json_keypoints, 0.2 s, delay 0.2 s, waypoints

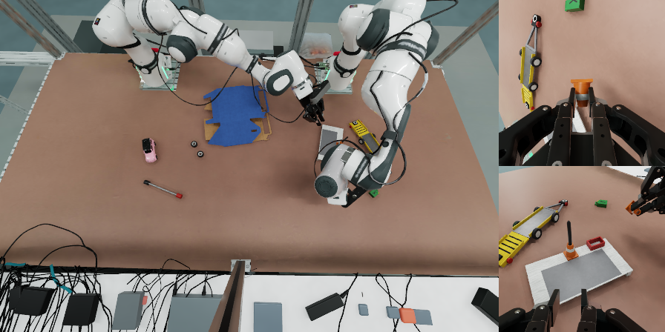R 330 369 114, 49 60 -63, 78 -63 0, 28. L 603 464 86, -29 58 -76, 56 -54 -62, 20. Camera 839 28 932, -32 0 -95, -2 100 1
{"right": {"points": [271.7, 296.5, 189.4, 311.7, 384.0, 113.7, 349.2, 353.5, 113.7]}, "left": {"points": [638.0, 394.3, 177.9, 614.3, 452.8, 73.9, 591.9, 474.4, 98.7]}}

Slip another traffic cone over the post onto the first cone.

{"right": {"points": [272.0, 296.5, 188.6, 312.2, 384.3, 113.4, 349.5, 353.8, 113.2]}, "left": {"points": [612.0, 414.7, 196.1, 557.6, 465.4, 101.3, 552.2, 480.1, 114.5]}}
